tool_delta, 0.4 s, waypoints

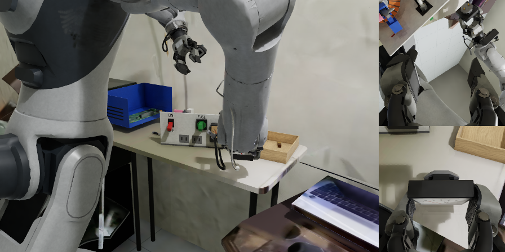R 153 368 880, 16 53 83, 98 0 -19, 70. L 6 176 1172, 31 74 -60, 69 -61 -39, 59. Camera 445, 0 32 95, 100 0 0

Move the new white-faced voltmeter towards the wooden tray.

R495500504500500500459 L500500500500500500501
